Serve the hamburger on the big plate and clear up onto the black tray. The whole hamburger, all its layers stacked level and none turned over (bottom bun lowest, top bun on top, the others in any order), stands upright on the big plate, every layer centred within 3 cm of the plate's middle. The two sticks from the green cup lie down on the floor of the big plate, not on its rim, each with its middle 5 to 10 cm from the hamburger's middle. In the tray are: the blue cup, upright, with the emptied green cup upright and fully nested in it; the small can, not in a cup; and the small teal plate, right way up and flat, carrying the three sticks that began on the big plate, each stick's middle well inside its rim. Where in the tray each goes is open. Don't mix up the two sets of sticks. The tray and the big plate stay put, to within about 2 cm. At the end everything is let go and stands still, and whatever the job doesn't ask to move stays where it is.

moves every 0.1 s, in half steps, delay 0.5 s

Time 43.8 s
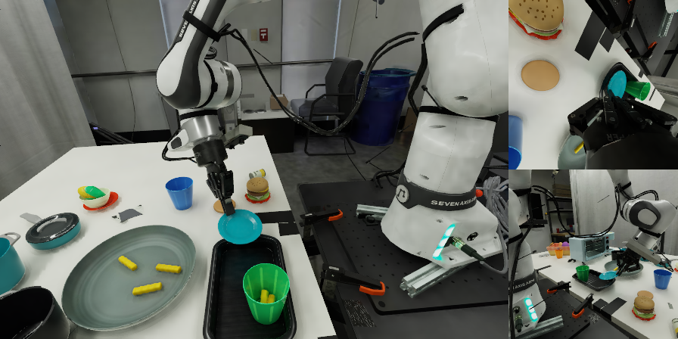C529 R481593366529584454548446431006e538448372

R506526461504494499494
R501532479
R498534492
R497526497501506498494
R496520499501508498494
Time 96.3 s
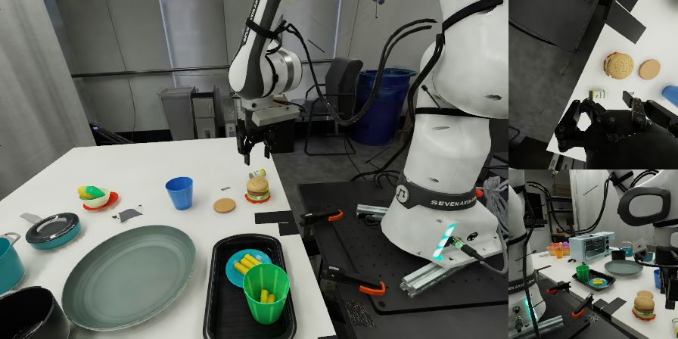C529 R498591430497600501416498446070e551441369

R495532520
R495534520
R497534521
R497534521
R495530522
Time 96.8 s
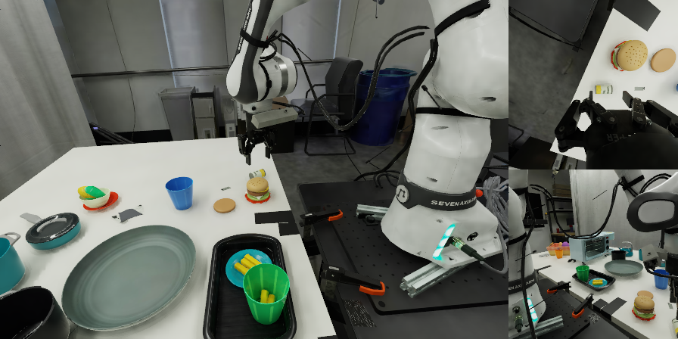C529 R499595436499600502415500448070e545444373

R495524520
R495520520
R495516520
R495514520
R495514520
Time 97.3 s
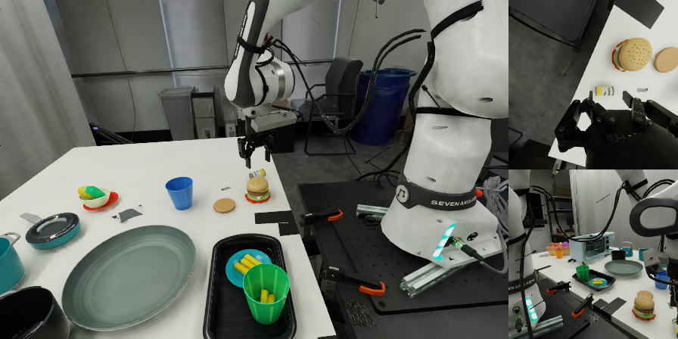C529 R499598437500600500414500448070e543446374

R496514518
R499512511
R499508504
hold
hold
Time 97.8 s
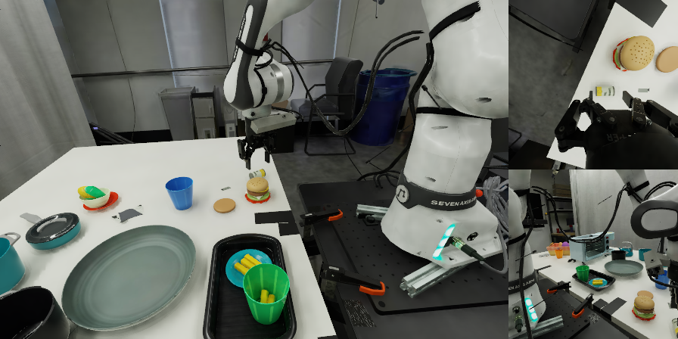C529 R498599438500600500415500448070e542447375

R499496498
R499494498
R501496498
R501496498
R501496498
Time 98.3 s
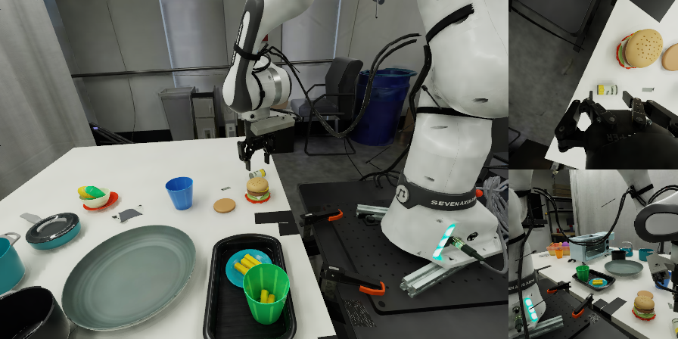C529 R498601439501600500415501447070e540449377

R501496498
R501496498
R501496498
R499508498
R499520498
R499522498
R502530499
R504534501
R505536503
R505530503
R503530503
R501530504
R500532506
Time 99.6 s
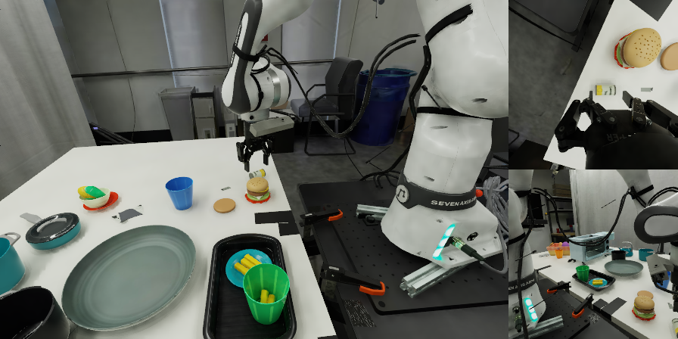C529 R497602439500600500415500447070e539449377

R500530506
R500524508
R498520509
R496516509
R496514507
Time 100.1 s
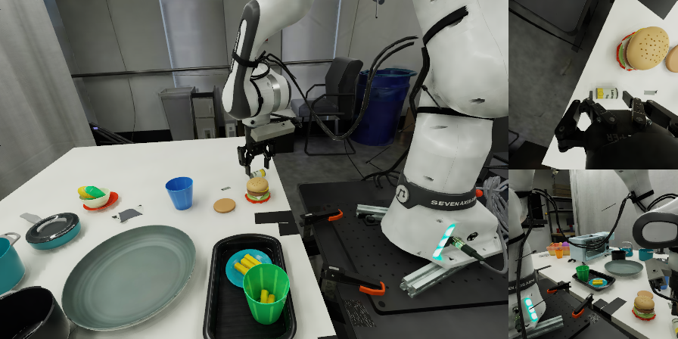C529 R498606438500600500415500447070e538451378

R496514507
R498514507
R497510505
R499506504
R499502502500502500468
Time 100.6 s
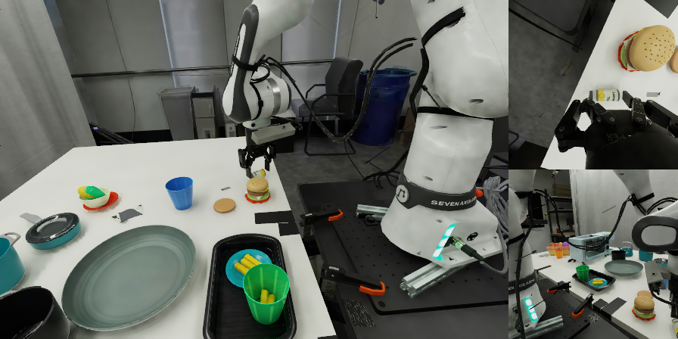C529 R498608438500600500415500447070e536452379

R500498500500502500468
R499496498500502500471
R501496498500500500480
R501496498500500500487
R501498498500500500487
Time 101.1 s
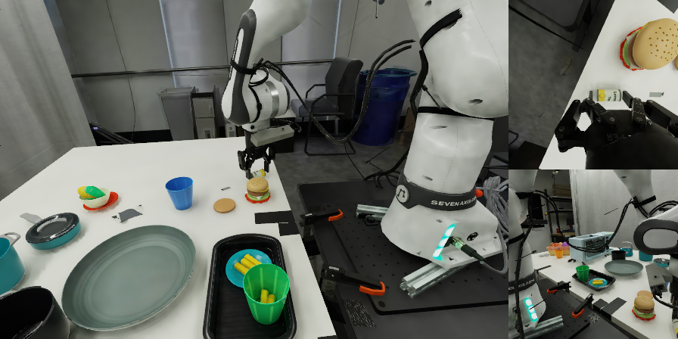C529 R498610439501600500415501447068e535453380

R501498498500500500487
R501498498
R501498498
R501498498
R501498498
R501498498
R501498498
R501498498
R501498498
R501498498
R501498498
R501498498
R501498498
R501498498
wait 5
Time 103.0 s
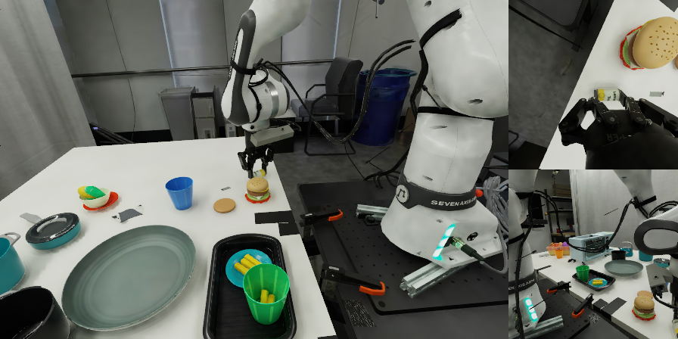C529 R498610439500600500415500447050e535453380

hold
R500480500
R500458500
R502416499501492498490
R505382497498484494490
R504362470498476492490
R504356443496472491490
R504396414496474491490
R504436398496478493490
R506472391496480493490
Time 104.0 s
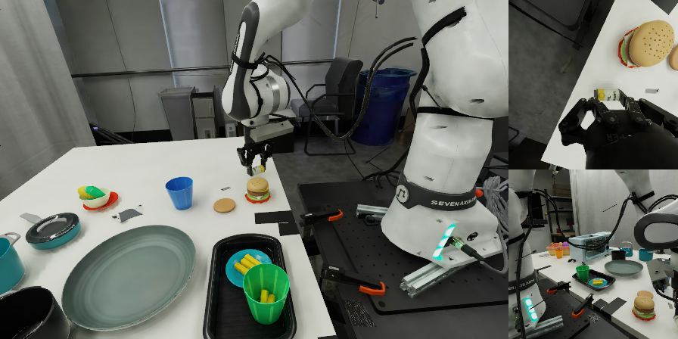C529 R497604440500600502417501445050e539450378

R510494421498486492490
R509500425498488492490
R505500424498488492490
R498498416498486492490
R498496430498488494490
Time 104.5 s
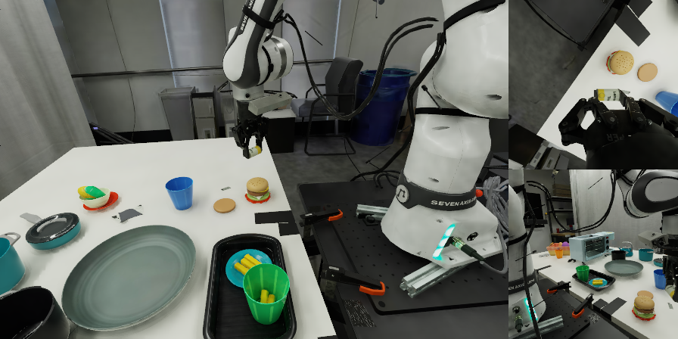C529 R494584430503600502428503431050e553439368

R497494426498488494490
R498492424498488492490
R498492414498486492490
R499494432498488492490
R499494428498488492490
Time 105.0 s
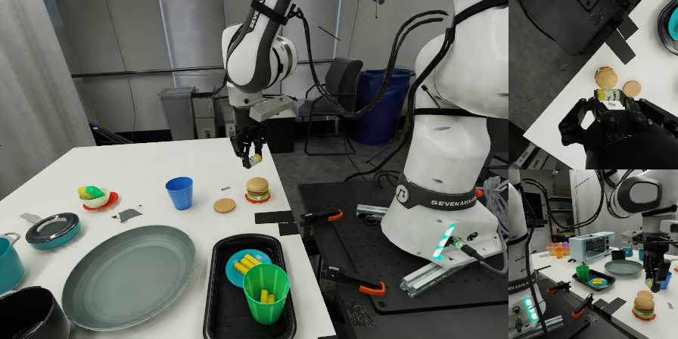C529 R494584414506600501435505424050e558437364

R499494426500488492490
R498494416500486492490
R500494432500488492490
R500494430500488492490
R499494428498488492490
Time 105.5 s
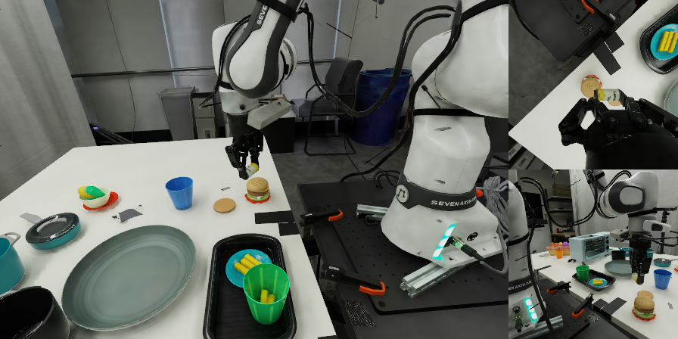C529 R492584399508600501443505418050e561436361

R497494418497486490490
R499494434500490492490
R498496428498490492490
R498496424498488492490
R498496414497486490490
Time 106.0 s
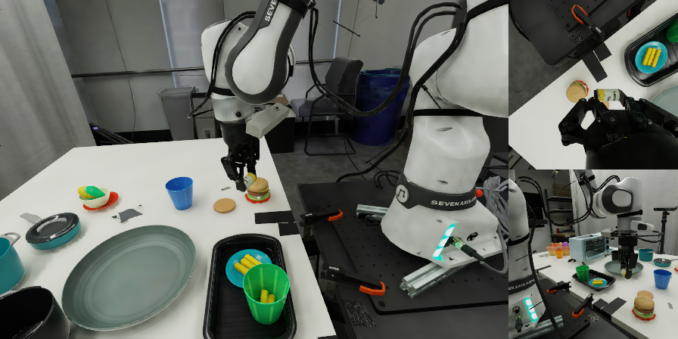C529 R491584385510600501451506413050e562435358

R498496428497490490490
R496496424497490490490
R494496421496490491490
R489494410496488491490
R487494429496492491490
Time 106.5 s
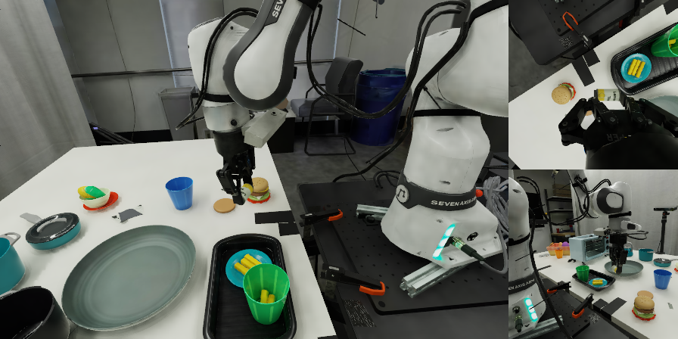C529 R489584371512599502460507408050e563435355

R486494425497492490490
R485498421497490490490
R482500410497488488490
R484502426497492490490
R483506422497490488490
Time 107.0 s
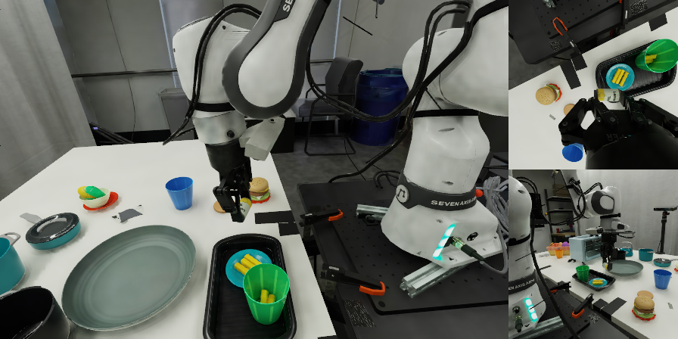C529 R489584356514599502470506405050e562435352

R483508420497490488490
R482508408496488486490
R482508424497490488490
R483518422497488488490
R483530420496486486490
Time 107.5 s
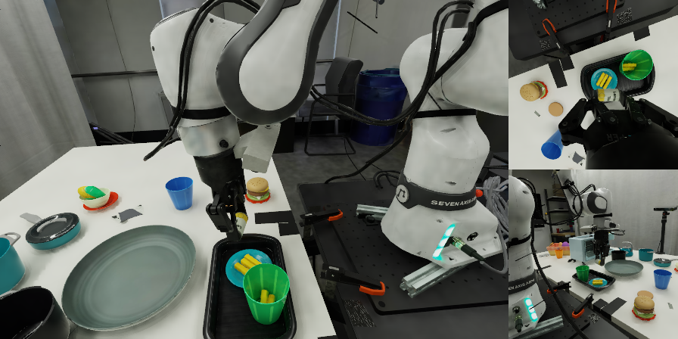C529 R488582342515599502479505402050e561435349

R483540411494484485490
R485564427494482485490
R487584450494482485490
R486594471494482487490
R483586484495486489490
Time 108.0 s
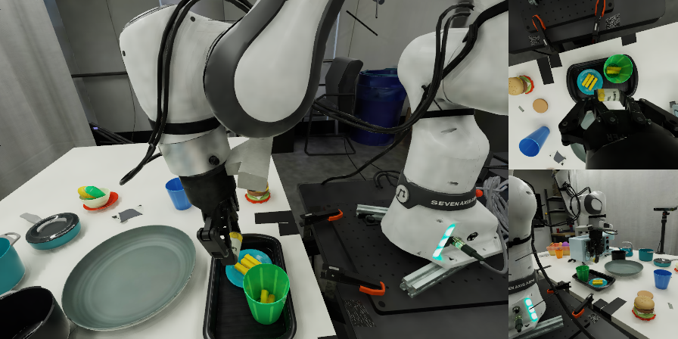C529 R486583328517598502488504401050e557436346

R482578486496490491490
R482566488496492493490
R482556488497494495490
R485548490497496495490
R485542491497496497490
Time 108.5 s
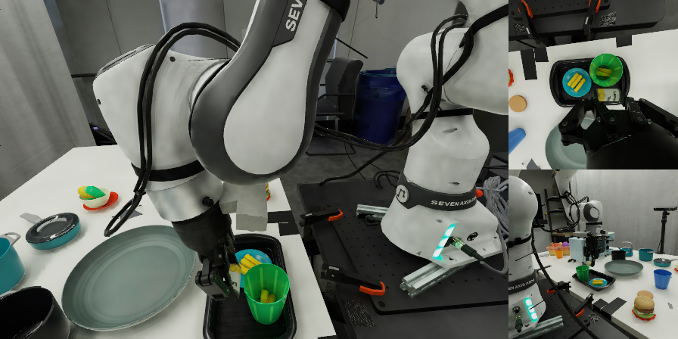C529 R486592319522597503499503400050e548441342

R485532491
R488530493
R488530493
R488532493
R488534493
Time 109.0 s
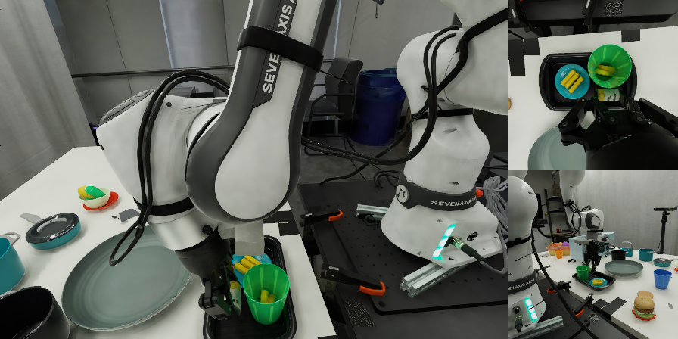C529 R486602318524597503504502400050e539445339

R488530493
R488524493
R488518493
R488516495
R490514494
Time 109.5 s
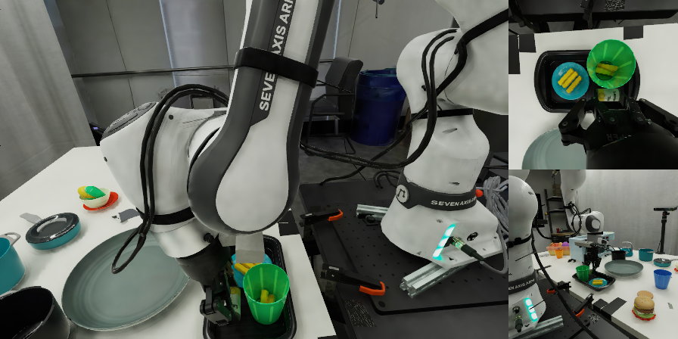C529 R485605318524597503504502400050e537447339

R495510497
R498506499499502496514
R500500500499502498511
R502496501499500498511
R503494503499500498505
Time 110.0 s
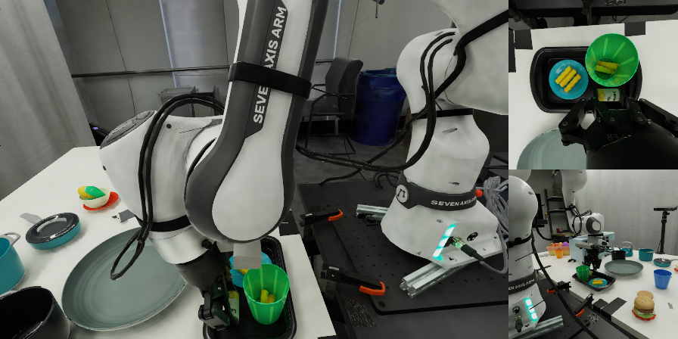C529 R484607317524597503505502400050e535449338

R505494503
R503494503
R503494503
R503494503
R502496501
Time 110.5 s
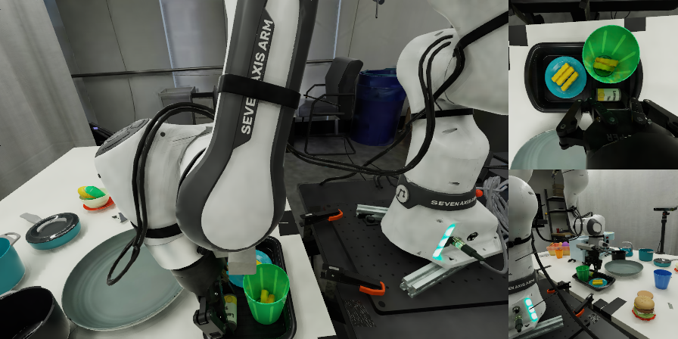C529 R483609316525597502505501400062e533450338

R502496501
R502496499
R502496499
R502496499
hold
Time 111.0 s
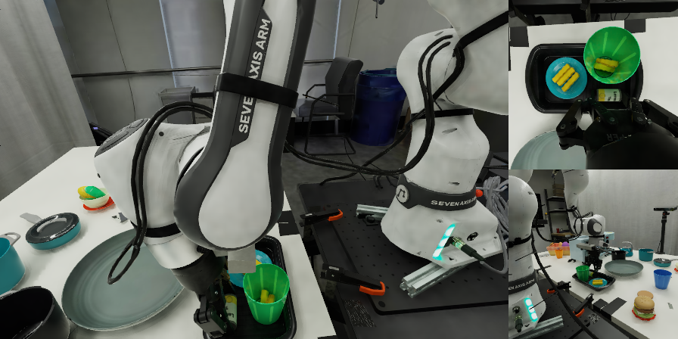C529 R484609317526597502504501400062e533450338

hold
R504500501
R504502501
R504502501
hold
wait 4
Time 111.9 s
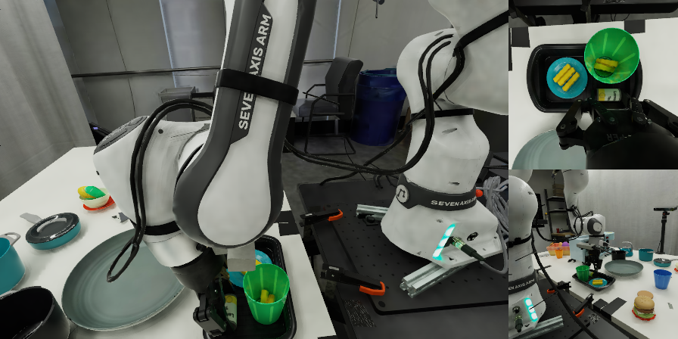C529 R484608317526597502504501400062e533450338

R498480499
R498460501
R500442500497512503500
R502432499493522504500
R504432501489534505500
R507436504487542506500
R512442505485546504500
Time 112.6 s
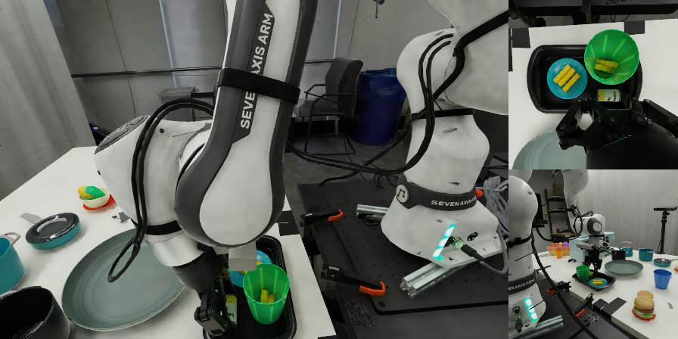C529 R484607317526597502505501400062e534449338

R512448505483550505500
R511452503482550503500
R510454506482550503500
R508456506482548503500
R510458508482548501500
